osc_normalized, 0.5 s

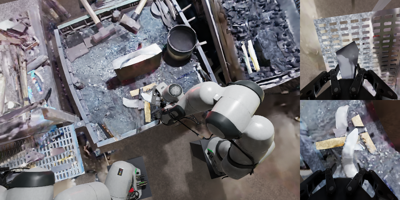R 394 -41 79, 6 13 -99, 93 -37 1, 76. L 156 882 255, -1 -2 -100, 100 -4 -1, 66. Camera 198 92 1304, 18 -5 -98, -25 -97 0

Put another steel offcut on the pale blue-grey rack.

[0.003, -0.001, -0.013, 0.000, 0.000, 0.000, -0.70, -0.001, 0.001, -0.023, -0.001, -0.007, 0.005, 0.11]
